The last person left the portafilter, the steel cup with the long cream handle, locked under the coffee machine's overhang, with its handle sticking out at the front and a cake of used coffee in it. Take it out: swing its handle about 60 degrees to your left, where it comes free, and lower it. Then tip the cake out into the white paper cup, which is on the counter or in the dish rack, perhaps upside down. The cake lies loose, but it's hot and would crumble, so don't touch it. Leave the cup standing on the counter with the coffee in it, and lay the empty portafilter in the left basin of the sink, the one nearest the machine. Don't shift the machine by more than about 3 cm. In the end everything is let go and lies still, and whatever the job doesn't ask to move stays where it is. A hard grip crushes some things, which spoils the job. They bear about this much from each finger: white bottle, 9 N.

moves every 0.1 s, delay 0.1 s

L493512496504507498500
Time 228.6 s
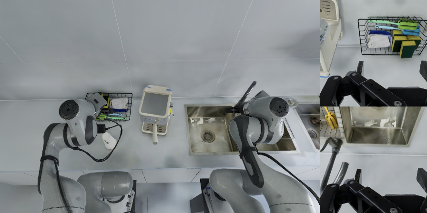C557 R604703372500586550400502496088e591662221 L423703369498587550400499498087e439663218

L486524492507513495500
L490522492507510495500
L492519493506510496500
L488520493507512497500
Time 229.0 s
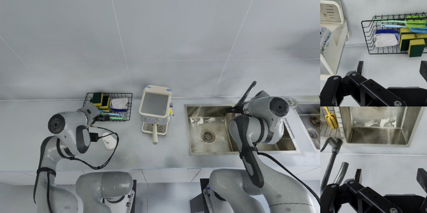C557 R604703372500586550400502496088e591662221 L419710366510582557401503514087e435671212

L488519494506510496500
L490519492507510496500
L486521492507512497500
L487519494505509496500
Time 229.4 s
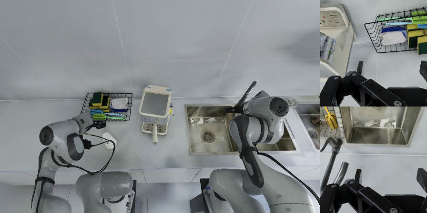C557 R604703372500586550400502496088e591662221 L415718363523576561404506529087e431676209

L490519493506509496500
L487522492507513497500
L488520493506510496500
L488519493506510496500
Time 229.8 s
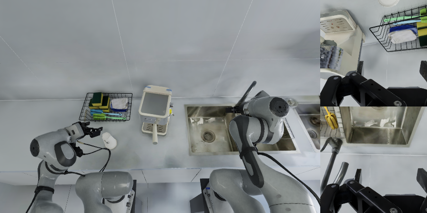C557 R604703372500586550400502496088e591662221 L410727360537568563411508544087e427681207

L488522492506513497500
L487519494505510495500
L488518495505510497500e475512502
L487522492507513497500e471514504
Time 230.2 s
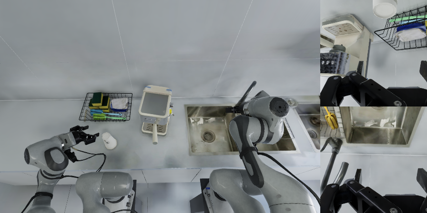C557 R604703372500586550400502496088e591662221 L406735357551561561420507559087e419685207

L487520493506509495500
L487518494506510496500
L489522492506514497500
L487520493505510496500
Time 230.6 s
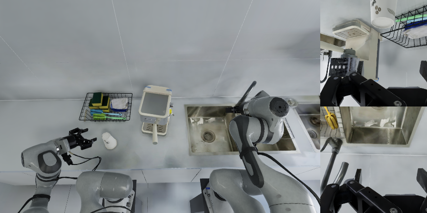C557 R604703372500586550400502496088e591662221 L401744353565551557432505573087e409689208

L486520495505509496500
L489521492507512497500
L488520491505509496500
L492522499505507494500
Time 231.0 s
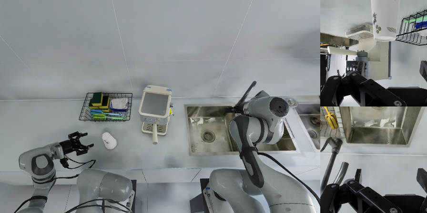C557 R604703372500586550400502496088e591662221 L396752350574543552441503581087e400694211

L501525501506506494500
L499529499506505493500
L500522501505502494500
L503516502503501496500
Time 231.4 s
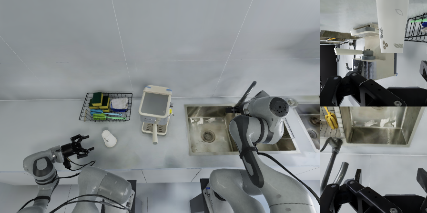C557 R604703372500586550400502496088e591662221 L396762350581532550447501585087e392703214

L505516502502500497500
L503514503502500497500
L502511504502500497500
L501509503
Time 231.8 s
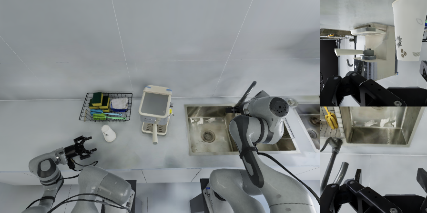C557 R604703372500586550400502496088e591662221 L398768351583525550448500585087e389708215

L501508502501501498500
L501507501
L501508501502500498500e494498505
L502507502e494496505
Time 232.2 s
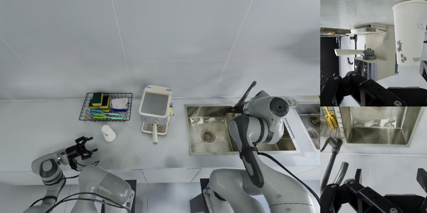C557 R604703372500586550400502496088e591662221 L399771351584522550448500586087e388711216

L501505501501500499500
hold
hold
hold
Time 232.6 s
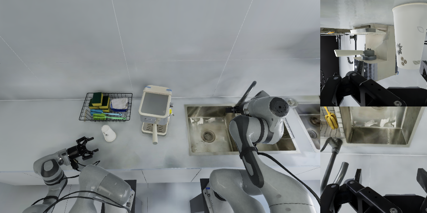C557 R604703372500586550400502496088e591662221 L399772352584521550448500586087e387710217

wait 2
L503503515500493499500
L506507529501485498500
L510506526501487498500
L511506523501489498500
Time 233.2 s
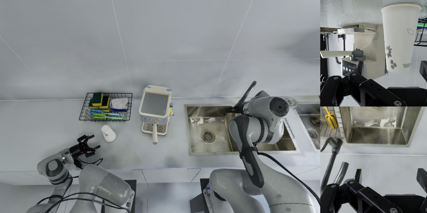C557 R604703372500586550400502496088e591662221 L401774360576518562437500577087e387713217

L507508526500489500500e494505505
L509506523501492500500e491501508
L514505519501497500500
L510506515500499500500
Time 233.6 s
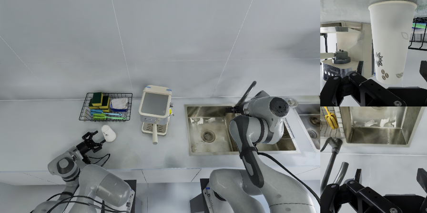C557 R604703372500586550400502496088e591662221 L404776368569517570429500570087e385717218

L513506516500498499500
L509503511
L506503507e492496508
L506503505e492492508
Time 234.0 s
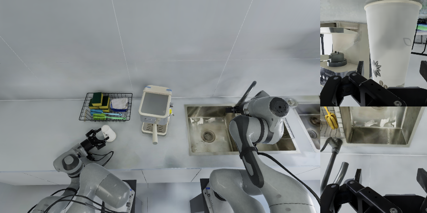C557 R604703372500586550400502496088e591662221 L408778374568515571428501569087e381719222

L509503507
L507503507
L504502505
L504501505
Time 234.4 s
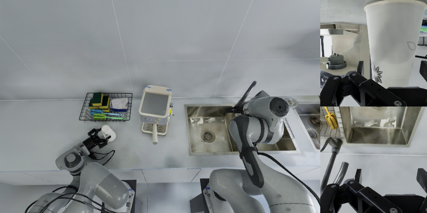C557 R604703372500586550400502496088e591662221 L410779376569516571428501569087e378718225

L506502506
L506503506e492496510
L503502503e494493508
L501501501500500500478
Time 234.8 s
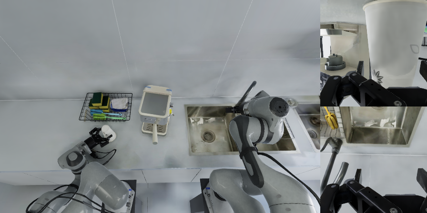C557 R604703372500586550400502496088e591662221 L412779378568516571428501569087e377719226

L499500499500500500478
L500499499501500500481
L500499500501500500490
L500500500
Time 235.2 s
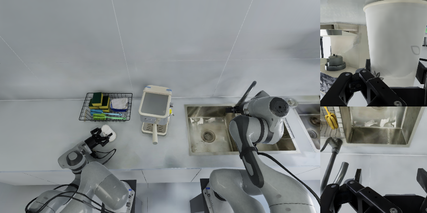C557 R604703372500586550400502496088e591662221 L413779378569515571428501569066e376718227

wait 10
L500501500
L500502500
L500502500
L500502500
L500502500
L500502500
L500502500
L500502500
L500502500
L500502500
L500502500
L500502500
hold
hold
hold
L496485493500498500500
L492468486500496500500
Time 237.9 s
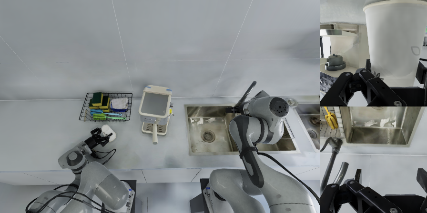C557 R604703372500586550400502496088e591662221 L412779378568515571428500569066e378717226

L487469473501492499500
L485484466501491499500
L484495466502491498500
L492494481502495499500
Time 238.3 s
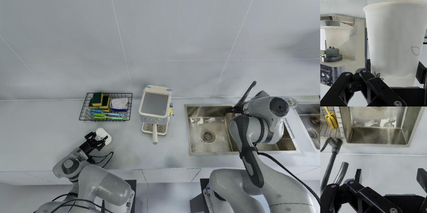C557 R604703372500586550400502496088e591662221 L406772368560514579420500560066e390711214

L492495481501495500500
L489496477501493499500
L484495469502491498500
L492492475502494499500
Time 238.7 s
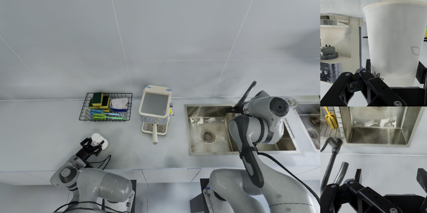C557 R604703372500586550400502496088e591662221 L400771356550512586414500551066e404708206

L495493484501496499500
L495497489500498500500
L492497487500497499500
L494494486501496499500
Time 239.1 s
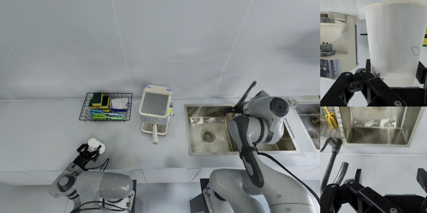C557 R604703372500586550400502496088e591662221 L397771350546511588411500546066e416705202

L497494489501497499500
L498495493501498500500
L497497495
L498496494501499499500
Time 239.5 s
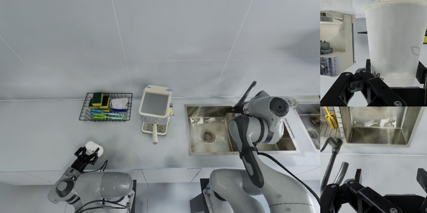C557 R604703372500586550400502496088e591662221 L396770347542510590409500542066e422703201

L498496493501498499500e514499497
L497495493
L500496496
L501496499
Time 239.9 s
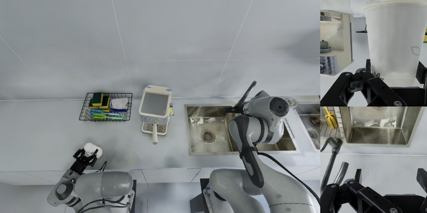C557 R604703372500586550400502496088e591662221 L394770344540509591408500540066e426703200

L501497501
L501497501
L501498500
L501498500
L501498500
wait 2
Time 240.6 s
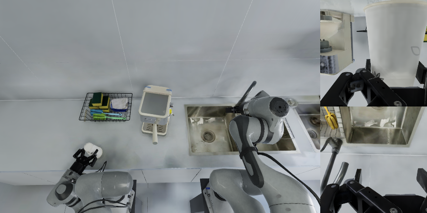C557 R604703372500586550400502496088e591662221 L394769344541509591409500541066e426703200

hold
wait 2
L500499500490497480500
L500499500481495459500
L501501501477496455500
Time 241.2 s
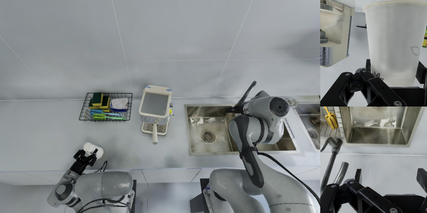C557 R604703372500586550400502496088e591662221 L394769344539508592410525536066e425700201

L499501502478497455500
L498501502478496455500
L499500500478496455500
L500500500478496455500
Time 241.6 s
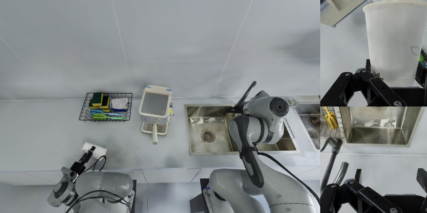C557 R604703372500586550400502496088e591662221 L394769344539508592450586514066e417687207

L500500501478496454500
L499501501478496454500
L499500501478497455500
L499500500478497455500
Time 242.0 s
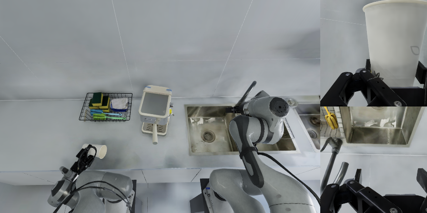C557 R604703372500586550400502496088e591662221 L395769344539508592520597483066e410675215

L499500501478496455500e487477524
L499500500478496454500e489480524
L500500500478496454500
L499501500478496455500
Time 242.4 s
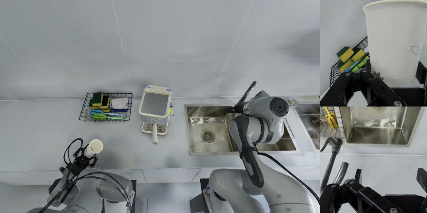C557 R604703372500586550400502496088e591662221 L395769344539508592577551462066e405665225

L499501501478496455500
L499514501489498474500
L499526500500500494500
L500530500503500499500
